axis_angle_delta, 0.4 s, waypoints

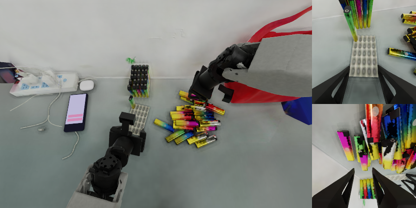R 567 -90 52, 14 27 -95, -90 44 0, 46. L 429 136 13, 70 -14 -70, -22 -98 -2, 69. Camera 287 50 532, 43 0 -90, -1 -100 -1

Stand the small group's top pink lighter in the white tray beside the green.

right position: 0.1 0.3 0.1; rotation: 0.95 0.31 -0.09 0.8; gripper: 4.7
left position: -0.2 -0.3 -0.2; rotation: -0.61 0.79 -0.05 1.2; gripper: 6.5
